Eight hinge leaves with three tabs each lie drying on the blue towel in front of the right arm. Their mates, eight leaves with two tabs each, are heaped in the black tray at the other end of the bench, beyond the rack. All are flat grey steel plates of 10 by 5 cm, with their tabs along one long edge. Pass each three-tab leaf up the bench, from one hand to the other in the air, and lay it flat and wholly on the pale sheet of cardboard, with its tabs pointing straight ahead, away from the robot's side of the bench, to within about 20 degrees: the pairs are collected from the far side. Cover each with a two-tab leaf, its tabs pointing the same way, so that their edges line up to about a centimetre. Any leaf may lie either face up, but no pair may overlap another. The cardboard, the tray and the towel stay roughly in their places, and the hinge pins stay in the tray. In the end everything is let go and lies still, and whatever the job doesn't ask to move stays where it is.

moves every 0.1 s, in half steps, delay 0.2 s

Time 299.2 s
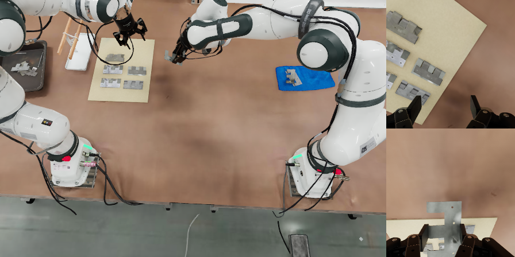C568 R482735431450587498498496400051e597627364 L442725442517599500581486557076e384601349

R496508508508500496490 L554460462486444493500
R496508508508500496490 L554464464486444493500
R496506506506500496490 L555466468486444493500
R496506502 L557470469486446493500
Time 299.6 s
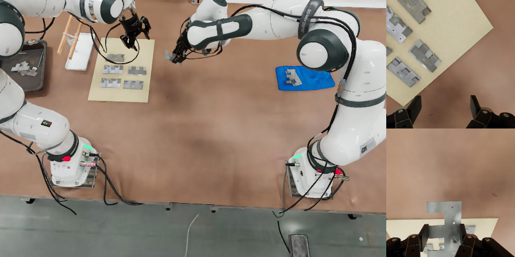C568 R482735432451587499498498400051e596628363 L449723439518598500562488578076e385601348

R498502502 L559474471486446493500
L561482475486446493500
R502500504 L561490477486444493500
R502500504 L561500483486444493500
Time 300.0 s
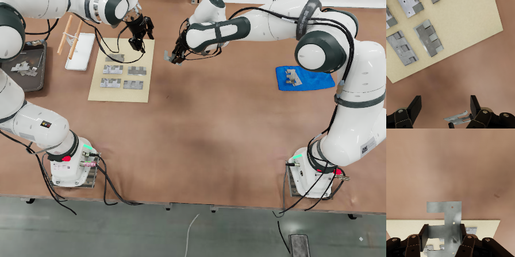C568 R481736432452588500498499400051e595628363 L456721436520598500539492592076e386601347

L562510489486444491500
L564526493488454493500
L564534497490464492500
L554530500492476494500
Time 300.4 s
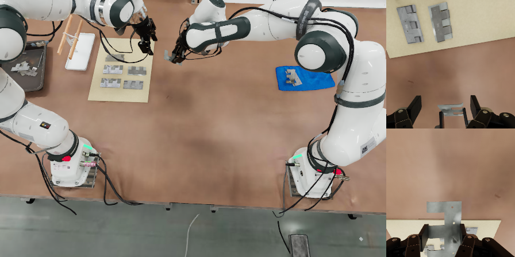C568 R482735432452588501498500400051e595628363 L462722433522598500513497599076e388601348

L550526500494484494500
L544520502496490496500
L542516502496494496500
L538512500496496496500
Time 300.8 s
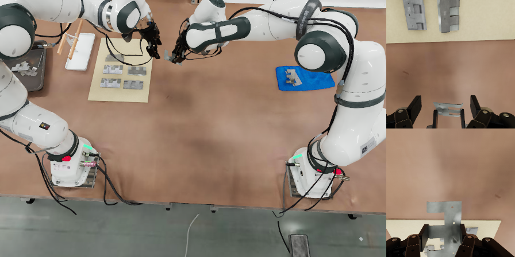C568 R482736433452588501498500400051e595628363 L468728433523597500505499600076e390603352

L532506501498496496500
L530506501
L530506501
L530508499
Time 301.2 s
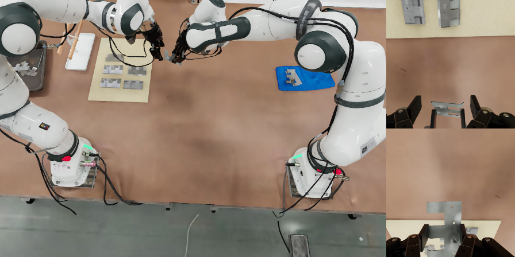C568 R482736433452588501498500400051e595628363 L470730433524597500504499600076e392604354

L532510501
L528506501
L524502501
L520498501
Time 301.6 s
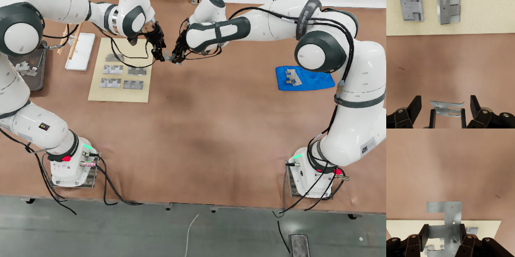C568 R482736433452588501498500400051e595628363 L472732433524597500504499600076e393605355

L518496501
L516496501
L514496499
L510498500
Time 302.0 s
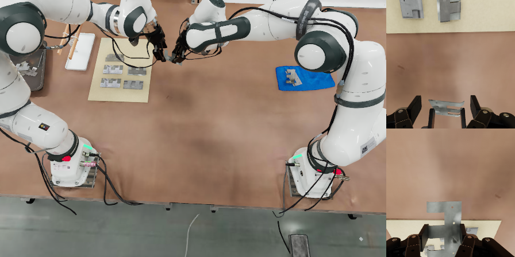C568 R482736433452588501498500400051e595628363 L473732433525597500504499600076e393605356

L504500502
hold
hold
hold
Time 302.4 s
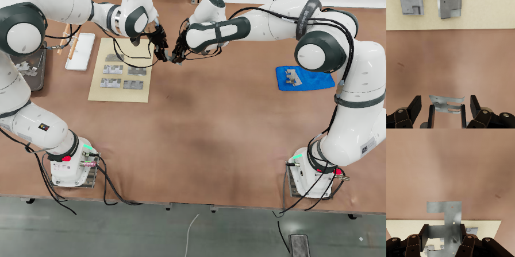C568 R482736433452588501498500400051e595628363 L474732433525597500503499600076e393606356

L502500502498498500460
L502500500498498500460
L502500498498498500460
L502500498498500500473
L500498498498500500481
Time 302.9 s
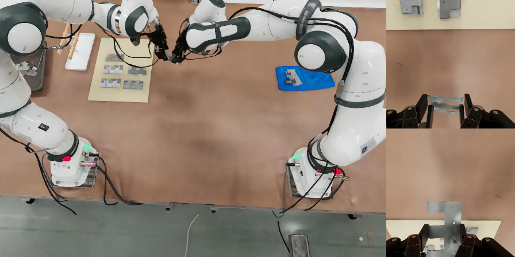C568 R482736433452588501498500400051e595628363 L475732433525597500503499600052e394606356

L500498498498500500481
L500498498498500500481
hold
hold
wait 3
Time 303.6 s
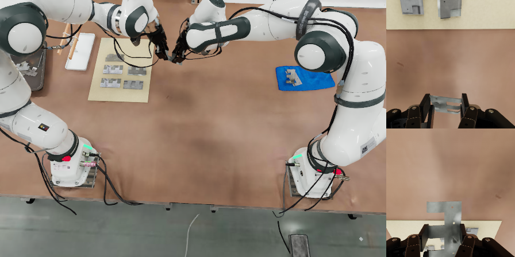C568 R482736433452588501498500400051e595628363 L475732433525597500503500600052e394606356

hold
hold
hold
R500500498500500500514
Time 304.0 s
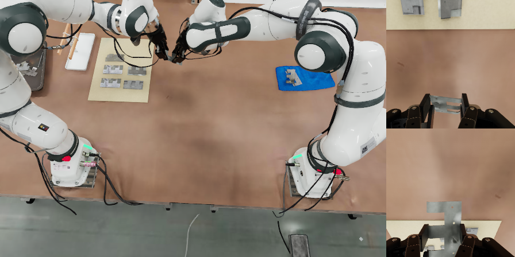C568 R482736433452588501498500400051e595628363 L474732433524597499503500600052e394606356

R500500498500500500511
R500500500500500500511
R502500500500500500505
R504500504
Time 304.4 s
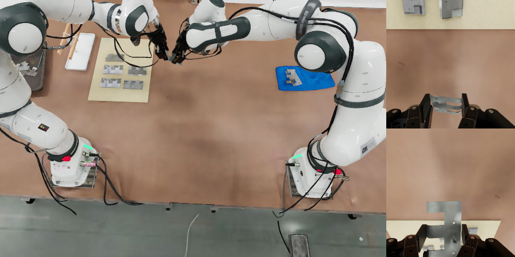C568 R481735432452588500498500400063e595628363 L475731433525597499502501600052e394606356

R506500504
R506500506
R506502504
R506502504
R506502504
R506502504
R524502505 L478502501
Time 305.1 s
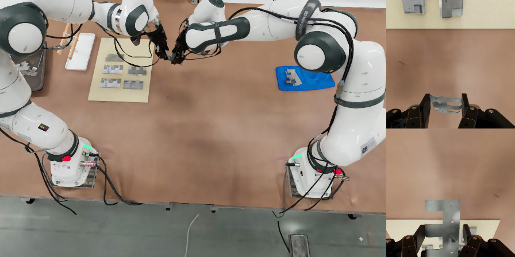C568 R481735432452588500498500400062e595628363 L475731433525597499502501600052e394606356

R542502504 L456502502
R566502501504496498500 L428504507502500492490
R588500496506488496500 L408504510501498486490
R578494491508488498500 L416500506501498486490
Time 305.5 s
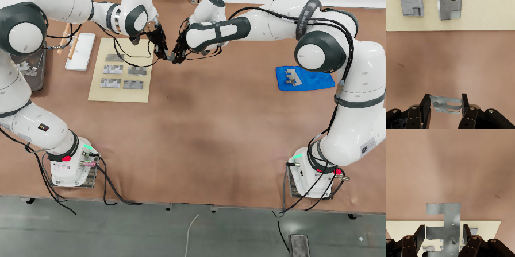C568 R483736433453588501498499400062e596627363 L472732434525597498504501600052e393606356

R585488484508484496500 L410496508503496486490
R589484480510480496500 L412492512503496484490
R587486478510480496500 L418492512503498484490
R595488476510478494500 L413496518503498484490
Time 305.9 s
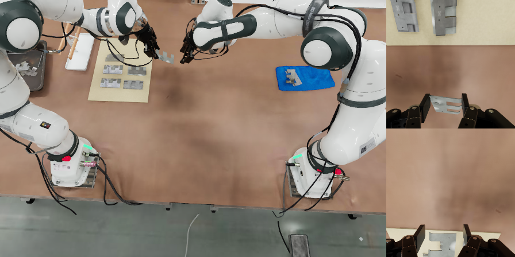C568 R493737434455590501504503400062e600624363 L461735438534594497503502600052e389605357

R601490475512476493500 L409500522503496482490
R595490474510478494500 L419500520503496484490
R599490474510478494500 L417504522501498482490
R601490473510476494500 L419508524499498482490
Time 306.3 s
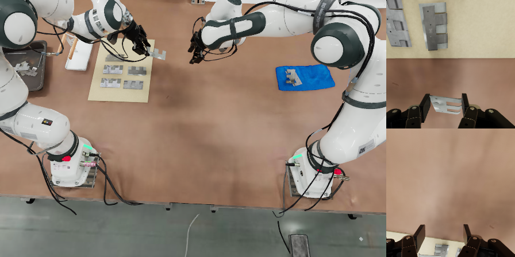C568 R506737434459591501515508401062e606619361 L447737444543590499503500600052e385605358

R595490474510478494500 L429510523499498482490
R599490472510476494500 L429524527497498482490
R601490469510476492500 L431534531497498480490
R595490470510478494500 L441534533497498480490
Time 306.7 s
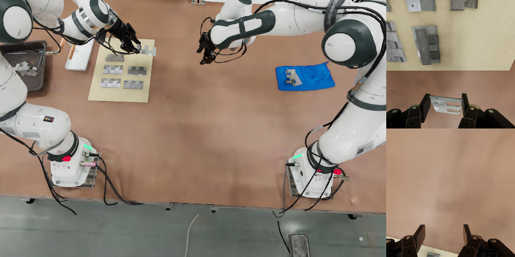C568 R516737433462592501524511404062e610615359 L437738448550587499503499600052e382606361

R601490469510476492500 L448546536497498478490
R607492469510474492500 L456556538499498478490
R595492472508476492500 L469550531499500482490
R599490470508476492500 L479556525497500486490
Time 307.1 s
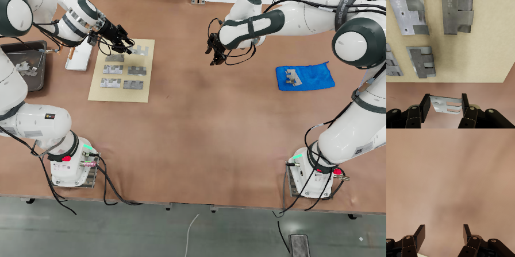C568 R528738432465594501535514407062e614612356 L427744452558582499502500600052e378609367

R605490467508474492500 L489558521498498490490
R591490468508476492500 L497546516500498492490
R599490468508476492500 L499546512500498494490
R603490467508474492500 L498548510
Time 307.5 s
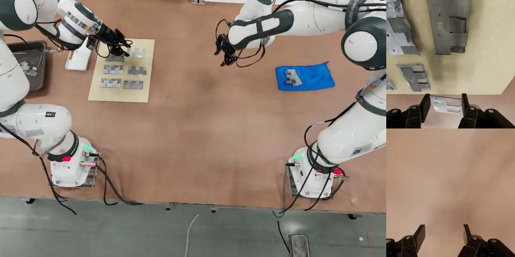C568 R541738431469595501546516413062e618608352 L424754454562579498504500600052e376615375

R591490468506478492500 L498538510
R597490468506476492500 L498536510
R597490468506476492500 L498530510
R583490470506478494500 L498522510
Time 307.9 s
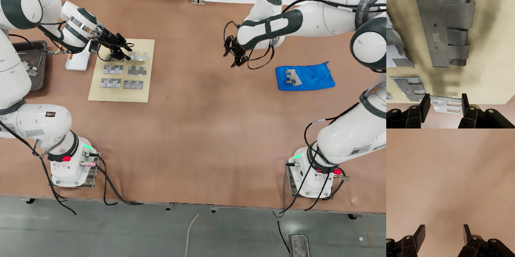C568 R552738429472596500556516419062e622605348 L424760454562578497504501600052e376618380

R579490472506480494500 L498518510
R573490473504482494500 L498512510
R567490473504484494500 L500510508
R561490475504486494500 L500508508
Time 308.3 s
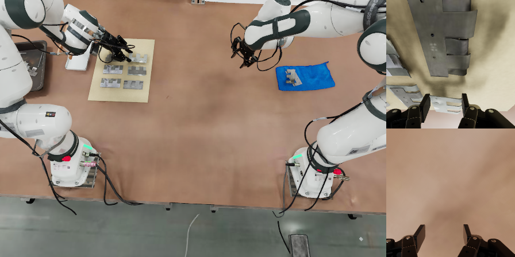C568 R560738428475597500562517424062e624604346 L424763454562578497504501600052e376620381

R555490478504488494500 L500506508
R551490480504488496500 L500504508
R549490480504490496500 L500504508
R549490480502490496500 L500504508
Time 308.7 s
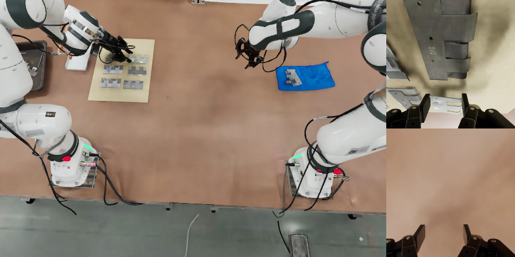C568 R564738427476597500566516427062e625603344 L424764454562578497504501600052e376621382

R547490480502490496500 L500504504
R545490480502490496500 L498504504
R541490482502492496500 L498502504
R535490480502492496500 L500502504
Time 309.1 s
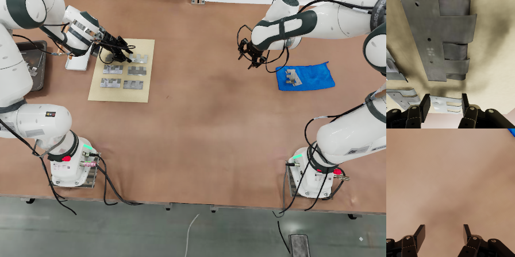C568 R568738427477597500568516429062e625602343 L424764455562578497503501600052e376621382

R531490483502494496500 L500500504
R527490483502494496500 L500500504
R527492483502494496500 L500500504
R527492483502496498500 L500500504
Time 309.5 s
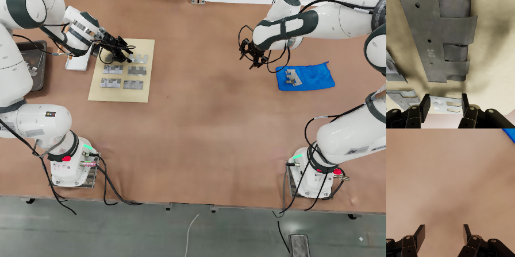C568 R569738427477597500569516429062e626602343 L424765455562578497503501600052e376621382

R527492483 L500500504
R527490483
R525490485
R525490485
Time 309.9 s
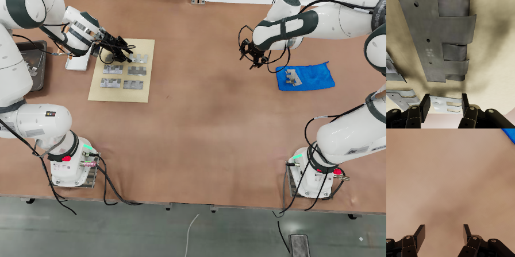C568 R569738427478597500569516430062e626602343 L424765455563578498503500600052e375621383

R525490485
R525490485
R525490485
R521490485
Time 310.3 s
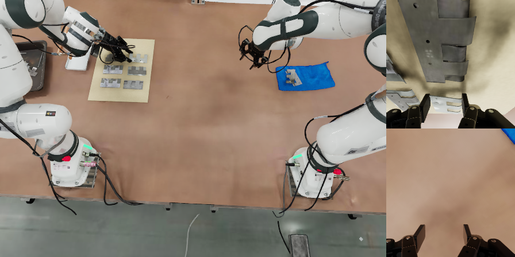C568 R570738426478598500570516430062e626602342 L424765455563578499502500600052e375621383

R515492487
R506494492
R498498496
R494500498
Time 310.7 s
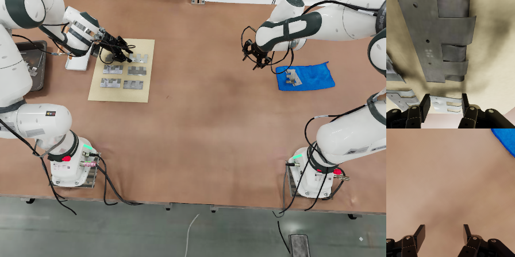C568 R573737425479598501571516431062e627601339 L424765455563578499502500600052e375621383

R492502500
R492502502
R492502502
R492502502
R492502502
R492502502
R492502502
R492502502
R492502502 L500500500500500500514
R492502502 L500500500500500500512
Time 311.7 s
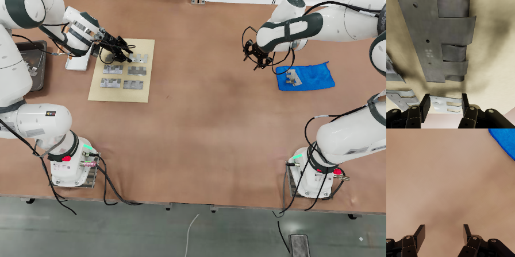C568 R573737424479598501571516431062e627600338 L424765455563578499502500600052e375621383

R492502504 L500500500500500500512
R494502504 L500500500500500500507
R496502504
R496502504
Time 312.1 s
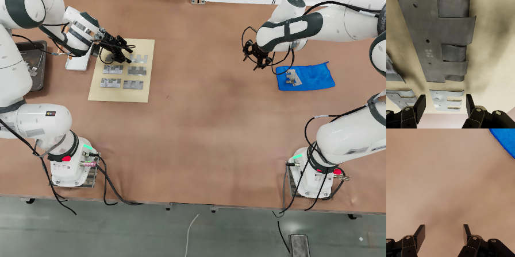C568 R572737424479598501571516431062e627600338 L424765455563578499502500600064e375621383

R496502504
R496502504
R496502504
R496502504
R496502504
R516504501500494498500 L500480500
R536506498502490496500 L500462500
R564508495504482494500 L494432498500500504500
R588508490506478490500 L488406497498500508500
R605506483505474488500 L475388487496500510500
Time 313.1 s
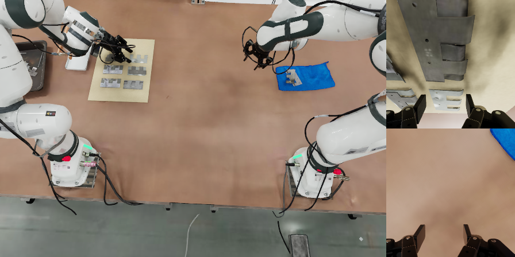C568 R576737425479598500575516435062e628600338 L424762457563578500502499600064e375619380

R615502477505474486500 L463384472495502514500
R605496475507476486500 L456400462495502516500
R605490473507476486500 L450408456495502516500
R607490471507474484500 L446412454493504518500
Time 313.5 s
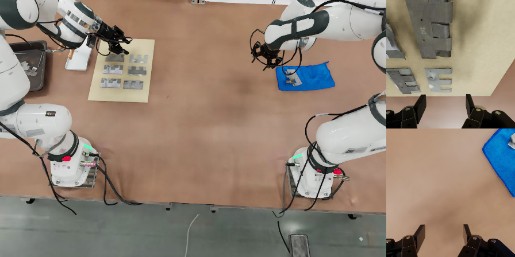C568 R588739425481598498581515444062e629600338 L422749460561579502501497600064e375614374

R601490471507476484500 L448422456493504516500
R605490471507474484500 L440422457493502516500
R609492469505472486500 L434424457493502518500
R599492470505476486500 L434432457493502518500
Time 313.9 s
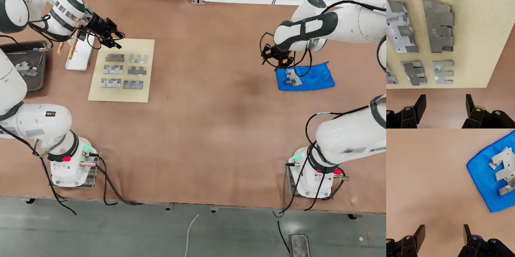C568 R600739423486599499588512454062e631599335 L415737458557582502501497600064e375608365

R601492471505476486500 L426438455493502518500
R599492472505476486500 L416444454493500518500
R589492472505478486500 L418454454493500516500
R585492472503478486500 L408460454493500516500
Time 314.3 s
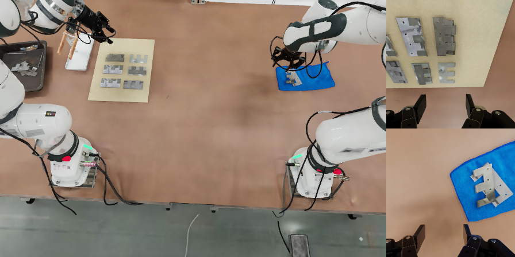C568 R614740421490599499594509467062e633598332 L405728456551586501502497600064e373603357

R583490472503478486500 L402464452493500518500
R573490473503480488500 L408468454493500518500
R571490475503482488500 L404472454493500518500
R567490475504482490500 L402476452495500518500
